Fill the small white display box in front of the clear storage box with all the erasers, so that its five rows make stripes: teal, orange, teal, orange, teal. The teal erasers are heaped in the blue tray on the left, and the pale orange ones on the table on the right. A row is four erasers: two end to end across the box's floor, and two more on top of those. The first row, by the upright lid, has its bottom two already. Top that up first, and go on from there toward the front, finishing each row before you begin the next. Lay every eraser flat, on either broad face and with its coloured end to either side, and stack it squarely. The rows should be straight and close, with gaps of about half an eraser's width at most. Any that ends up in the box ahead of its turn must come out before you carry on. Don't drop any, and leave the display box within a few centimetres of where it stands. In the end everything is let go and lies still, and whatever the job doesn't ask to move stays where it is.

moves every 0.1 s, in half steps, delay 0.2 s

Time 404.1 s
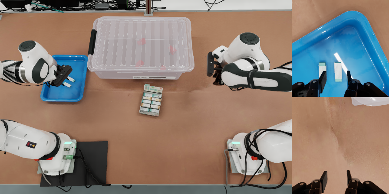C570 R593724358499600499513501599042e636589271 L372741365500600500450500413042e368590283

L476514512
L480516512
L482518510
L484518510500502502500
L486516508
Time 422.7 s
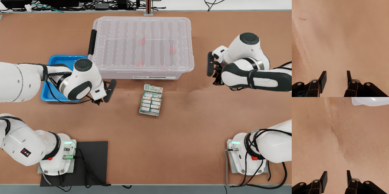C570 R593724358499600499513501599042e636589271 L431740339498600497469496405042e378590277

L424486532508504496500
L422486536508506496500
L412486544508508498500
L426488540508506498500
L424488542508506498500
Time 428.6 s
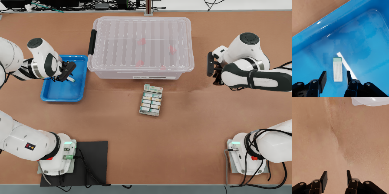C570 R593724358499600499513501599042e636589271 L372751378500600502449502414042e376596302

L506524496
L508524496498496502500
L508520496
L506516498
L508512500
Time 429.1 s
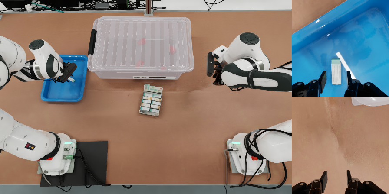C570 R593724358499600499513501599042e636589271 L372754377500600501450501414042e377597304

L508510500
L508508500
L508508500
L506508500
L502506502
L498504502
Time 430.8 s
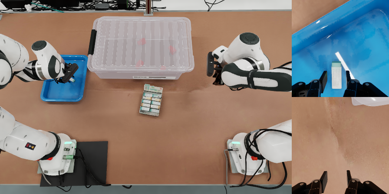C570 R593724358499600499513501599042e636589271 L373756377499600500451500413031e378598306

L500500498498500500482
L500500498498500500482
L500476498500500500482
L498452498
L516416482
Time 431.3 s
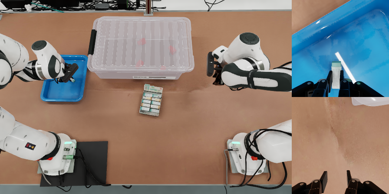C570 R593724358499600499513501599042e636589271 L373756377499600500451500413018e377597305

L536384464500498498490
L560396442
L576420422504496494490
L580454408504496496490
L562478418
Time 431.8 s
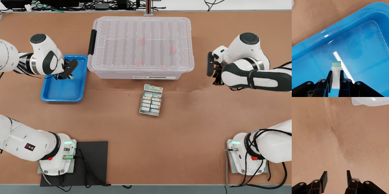C570 R593724358499600499513501599042e636589271 L377744376497600498453497412018e374593296

L564488420502498498490
L564488426502498496490
L572486422504498496490
L560486436
L562484434506498498490
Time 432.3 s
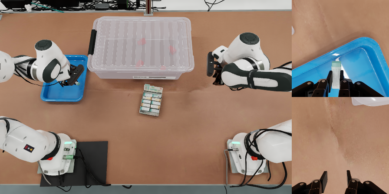C570 R593724358499600499513501599042e636589271 L389741363498600498455497411018e371590284

L564482432506496498490
L572482424506496496490
L560484436506498496490
L562484434506498496490
L564484434504498496490
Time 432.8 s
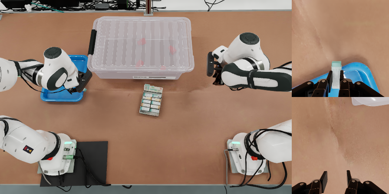C570 R593724358499600499513501599042e636589271 L401741353498600498458497409018e371590278

L574484430504496496490
L562486440504496496490
L566486440504496494490
L570486440502496494490
L578486436502494494490
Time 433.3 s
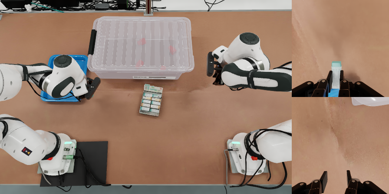C570 R593724358499600499513501599042e636589271 L412740344497600499460498409018e371589274

L566488444502496494490
L568488448502496496490
L572488452502496496490
L584486452502494496490
L572488460502496496490
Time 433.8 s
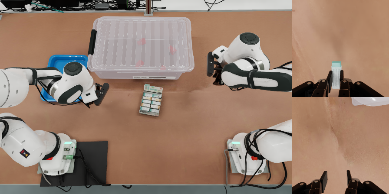C570 R593724358499600499513501599042e636589271 L424739335498600500462499408018e372589272

L578490464500496496490
L582494466498494498490
L592498466498494498490
L580502470496496498490
L584506472496496498490
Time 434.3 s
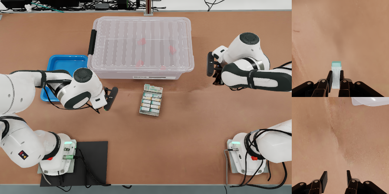C570 R593724358499600499513501599042e636589271 L438737329499600502464501407018e375589271

L588508474496494500490
L598508476496494500490
L584506478496496500490
L586508484496496500490
L588508488
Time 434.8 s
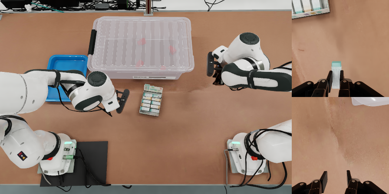C570 R593724358499600499513501599042e636589271 L452736325500600502468502405018e381590275

L596508490500496502490
L580506492
L586508492500496502490
L590510494
L592508496500496502490
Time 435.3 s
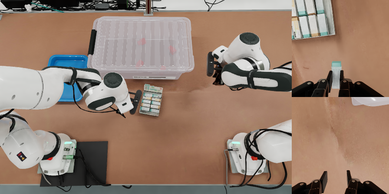C570 R593724358499600499513501599042e636589271 L467736323500600501471501404018e389592281

L600510494502496502490
L604512494502494502490
L584512494
L580514494502496502490
L578516496502496502490
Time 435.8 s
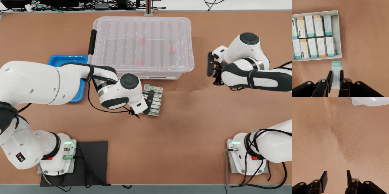C570 R593724358499600499513501599042e636589271 L483737323500600502474502403018e398595287

L578516498504494502490
L580516496504494502490
L572518498504492502490
L564520500504492502490
L544518502504496502490
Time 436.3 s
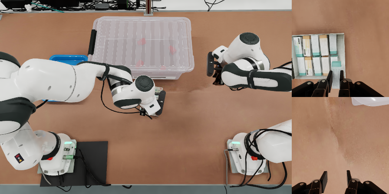C570 R593724358499600499513501599042e636589271 L496738322499600503479503402018e406600291

L538518504504496502490
L532518504506496502490
L526514504506496502490
L524514502506496500490
L522516500
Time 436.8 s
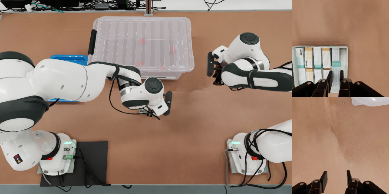C570 R593724358499600499513501599042e636589271 L504741322499600504483504402018e412604294

L520518500504498500490
L518520502504498500490
L516522502
L514520502
L512516502
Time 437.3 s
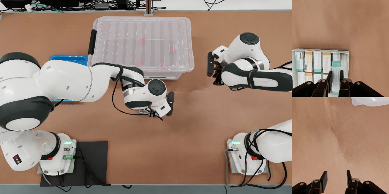C570 R593724358499600499513501599042e636589271 L506743322499600505486505401018e414605294

L512512502
L512508502
L512506502
L510504500
L510504500
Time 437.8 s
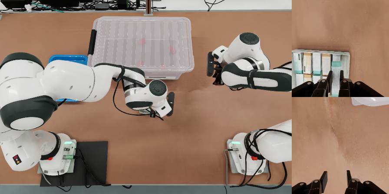C570 R593724358499600499513501599042e636589271 L507744322498600505487504401018e416607295

L510504498
L508504500
L504504500
hold
hold
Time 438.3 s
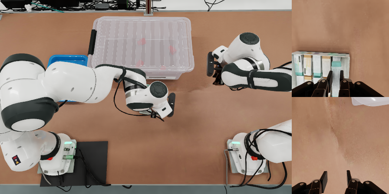C570 R593724358499600499513501599042e636589271 L508745322498600506486506401018e416607294

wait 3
L500504500500502500490
L500510500500506500490
L502514500500508500490
L504520500500510500490
L506520498498508498490
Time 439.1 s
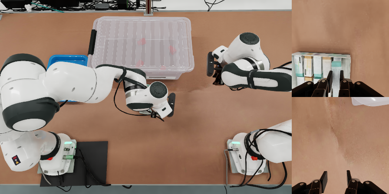C570 R593724358499600499513501599042e636589271 L508746322499600507485507401018e417607294

L508518498498508498490
L506512500498506498490
L504508500498506500490
hold
hold
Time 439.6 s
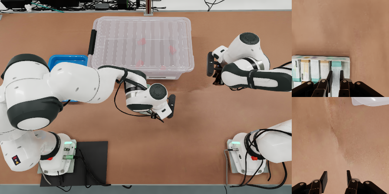C570 R593724358499600499513501599042e636589271 L509749322500600507483507402018e418609295

hold
hold
hold
hold
L502502500500498498490
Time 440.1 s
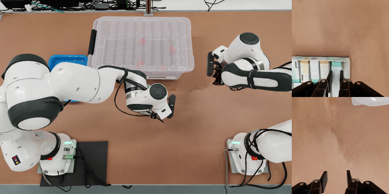C570 R593724358499600499513501599042e636589271 L509749322500600507482507402018e419609295

L504506500500492498490
L504508502500494498490
L504512502500496498490
L502514502500498498490
L500514502500502498490
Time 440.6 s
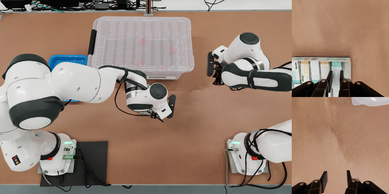C570 R593724358499600499513501599042e636589271 L509749322500600507481507402018e419609296

L500510502
L498506502
hold
hold
hold
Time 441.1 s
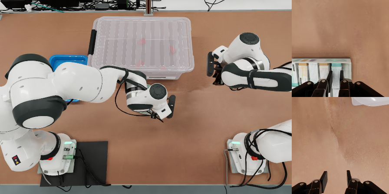C570 R593724358499600499513501599042e636589271 L509751323501600506481506402018e420610296

hold
L498498502
L500496502
L500496502
L500494502
L498494500
L498494500
L498494500
L498494500
L498494500
L498494500
L498494500
L498494500
L498496500
L498496500
L498496498
L498496498
L498498498
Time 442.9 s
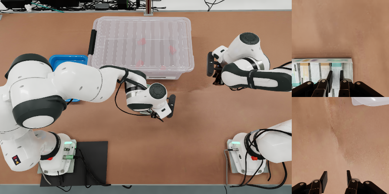C570 R593724358499600499513501599042e636589271 L510751323501600507480507402018e420610297

L496498498
L496500498
L496500498
L496500498502500500514
L496500498
L496500496
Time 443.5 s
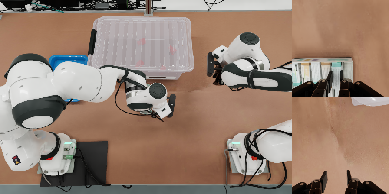C570 R593724358499600499513501599042e636589271 L510751323501600507480507402018e419610297

L496502496500498500495
L496492496500498500490
L498482496500498500491
L494452496
L486424496
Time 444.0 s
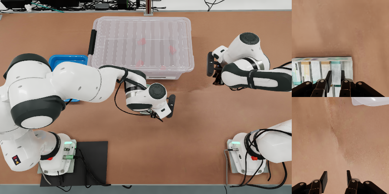C570 R593724358499600499513501599042e636589271 L509750323501600507480508402022e418609296

L452404490496496502500
L422392484492494504500
L392394482490496504500
L374398483490498504500
L374420493490498502500
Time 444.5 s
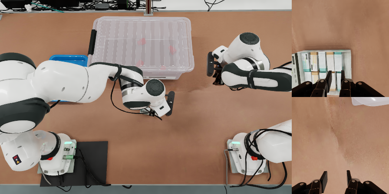C570 R593724358499600499513501599042e636589271 L505737323501600508481508402022e410603292

L382438501492498502500
L394454510492498500500
L406468518492498500520
L420478524490498500520
L432484526492500500518
